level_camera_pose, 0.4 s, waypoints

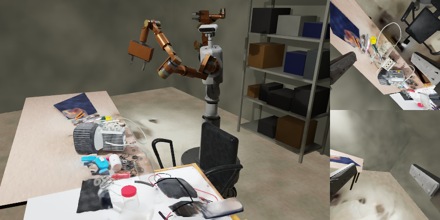R 269 109 2910, -100 -3 4, 5 -46 89, 84. L -182 383 1891, -26 96 12, 88 28 -38, 84. Base. Head 56 32. Camera 798, 0 34 94, 100 0 0
R567527977400497504505454589084 L454596723474596512588528462084 B500500500 E500500

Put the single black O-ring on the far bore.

L447624701487599511579517441084
